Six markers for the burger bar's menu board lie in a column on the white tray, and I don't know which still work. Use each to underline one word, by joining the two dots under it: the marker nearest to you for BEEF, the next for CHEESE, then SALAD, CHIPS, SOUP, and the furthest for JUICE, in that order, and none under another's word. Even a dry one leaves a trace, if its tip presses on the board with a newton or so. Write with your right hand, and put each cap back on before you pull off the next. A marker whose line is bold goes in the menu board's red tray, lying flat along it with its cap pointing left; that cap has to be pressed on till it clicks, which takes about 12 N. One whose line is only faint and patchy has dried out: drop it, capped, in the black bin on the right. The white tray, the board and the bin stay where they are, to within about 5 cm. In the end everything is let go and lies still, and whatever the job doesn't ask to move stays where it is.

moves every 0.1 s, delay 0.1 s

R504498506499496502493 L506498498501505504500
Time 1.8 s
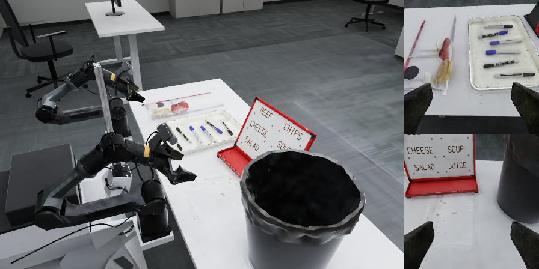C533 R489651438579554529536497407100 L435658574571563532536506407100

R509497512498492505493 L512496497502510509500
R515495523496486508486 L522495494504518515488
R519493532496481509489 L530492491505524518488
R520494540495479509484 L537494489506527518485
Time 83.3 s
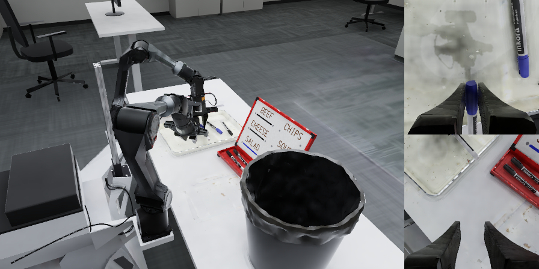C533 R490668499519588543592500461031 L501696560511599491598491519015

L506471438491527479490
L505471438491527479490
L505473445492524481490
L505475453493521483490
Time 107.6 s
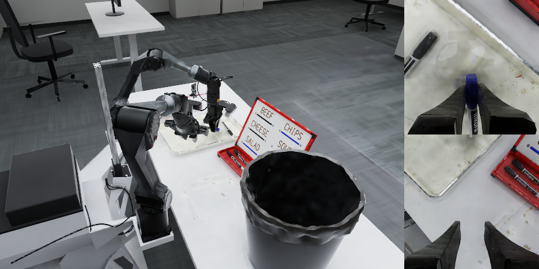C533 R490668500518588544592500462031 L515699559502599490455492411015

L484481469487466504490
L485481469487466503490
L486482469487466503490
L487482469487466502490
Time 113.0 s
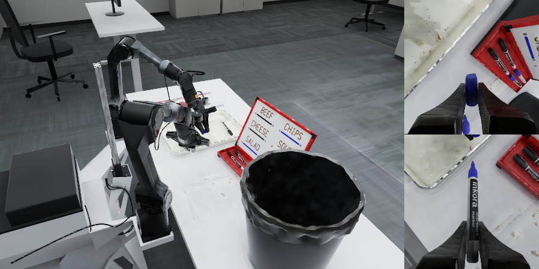C533 R491679499516590541594499466012 L505683531536586464585454476015

R533483459501508500490 L498505499
R542486458499514502490 L499505499
R551486464499522503490 L499505500
R557485470499527503490 L499506501
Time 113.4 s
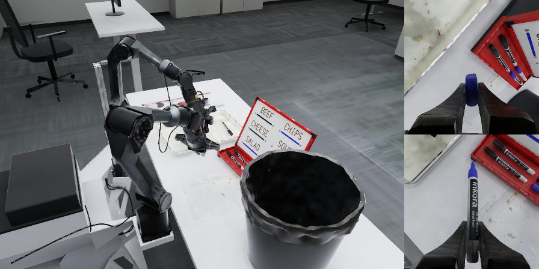C533 R502675486520590540590500456012 L504683531535586463586454476015

R561483475499530502490 L499505501
R563485475498532503490 L499504501
R563487473498532503490 L499503501
R563488472498532503490 L499502501
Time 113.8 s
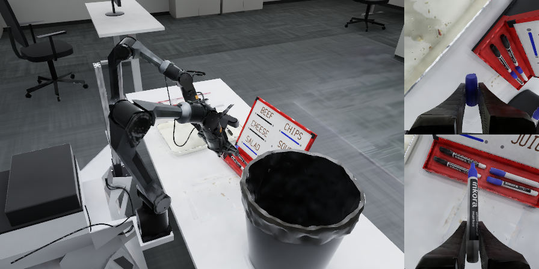C533 R521671477529591530570501429012 L504684530535586462586455475015

R563489472497532503490 L499502501
R564489473497532503490
R556494481498525503490
R547498490499519502490
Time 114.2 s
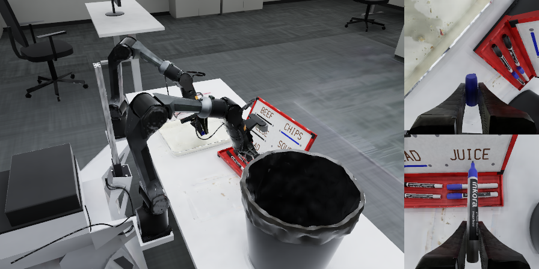C533 R542669469535592516542500409012 L504684530534586462586455475015

R533502499499510501490
R523503503499505500490
R515502502
R511500502
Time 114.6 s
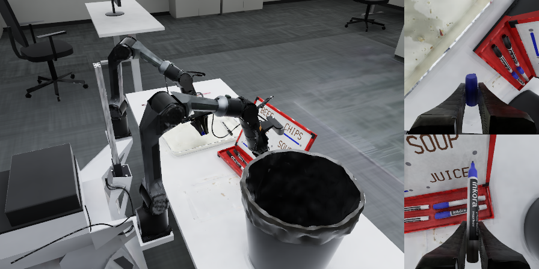C533 R552671469535593511531499405012 L504684531534586462586455475015

R507497501
R505495500
R504494499
R504494499
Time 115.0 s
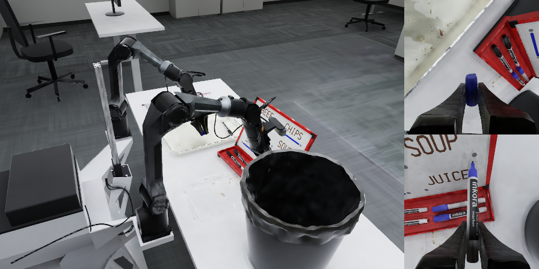C533 R554672469534593510531499405012 L504684531534586462586455475015

R504495499
R503495499
R502496499
R502497499
R501498499
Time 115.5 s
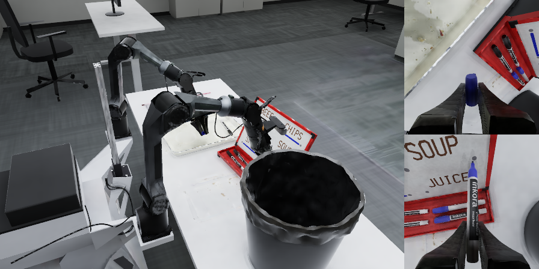C533 R555671470535593510531499405012 L504684531534586462586455475015

hold
hold
hold
hold
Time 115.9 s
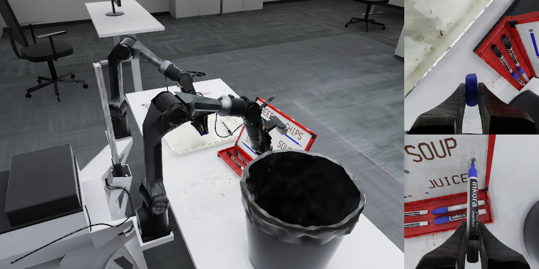C533 R555671469535593510530499405012 L504684531534586462586455475015

hold
R504506499
R509512500
R512513502
R513511505
R510505509
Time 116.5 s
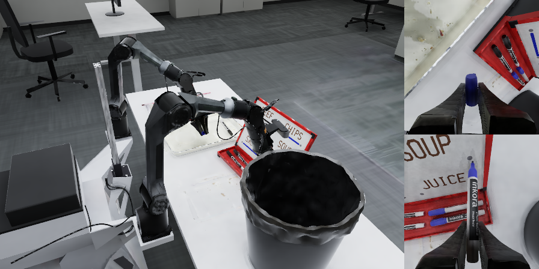C533 R556674469534594509529499404012 L504684531534586462586455475015

R506502511
R501501518
R497501524
R491500533
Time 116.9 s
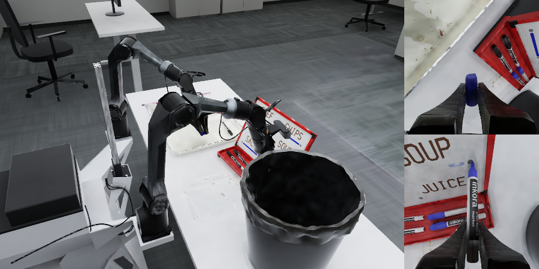C533 R558675470534594508528499404012 L504684531534586462586455475015

R487500539501497499490
R485499542502497498490
R484499542502497498490
R484499539502497498490
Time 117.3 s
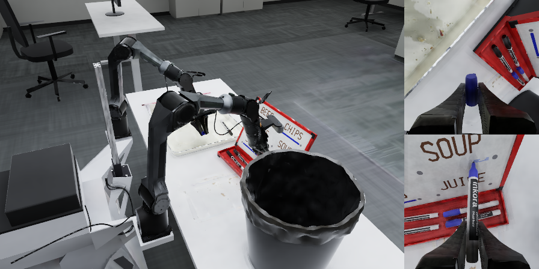C533 R553675479534594508527498404012 L504684531534586462586455475015

R486499535501497498490
R489499529
R493499521
R496501518
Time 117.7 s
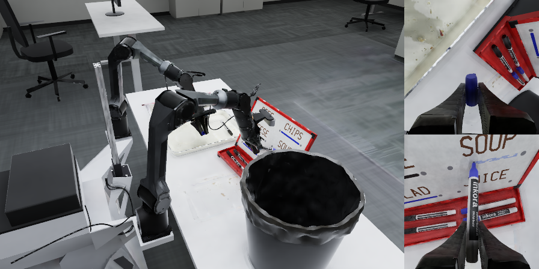C533 R549674488535593508528498404012 L504684531534586462586455475015

R496501517
R496501518
R495501518
R495500517502497499490
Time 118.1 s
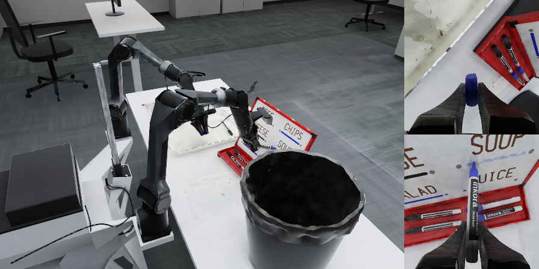C533 R547674491535594507527497404012 L504684531534586462586455475015

R496500517502497499490
R496500516
R497500514
R499500512
